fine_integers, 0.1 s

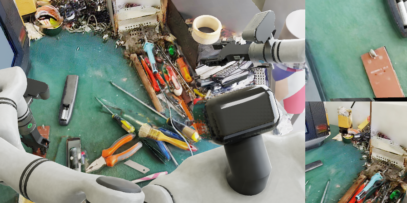R 431 -173 183, 67 48 -56, 58 -81 0, 62. L 389 379 16, 0 0 -100, -61 -80 0, 20. Camera -159 221 956, 53 -19 -83, -34 -94 0
43124,-17320,18265,-24273,-7775,-12852,6152,38939,37889,1593,-29751,10046,-37,1989

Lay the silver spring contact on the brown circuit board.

43110,-17302,18265,-24255,-7765,-12858,6200,38837,37844,1839,-29742,10061,-13,3214
